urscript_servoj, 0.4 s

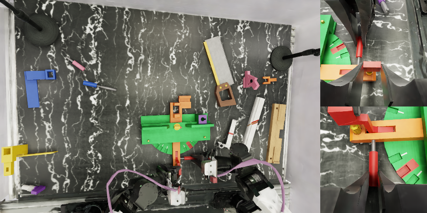R joints 22 87 30 -5 -54 -52, 202 -92 23, -4 85 -52, 100 2 -6, 13. L joints -45 87 21 45 41 14, 170 -13 75, 4 -97 -26, -100 -4 1, 25. Camera 458 179 723, -6 -18 -98, 2 -98 18
servoj([0.3820, 1.5161, 0.5302, -0.0871, -0.9356, -0.9068]) # right
rq_move(220) # right
servoj([-0.7837, 1.5182, 0.3711, 0.7857, 0.7111, 0.2376]) # left
rq_move(185) # left

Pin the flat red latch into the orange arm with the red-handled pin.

servoj([0.3840, 1.5248, 0.5337, -0.0716, -0.9408, -0.9059]) # right
rq_move(255) # right
rq_move(255) # left
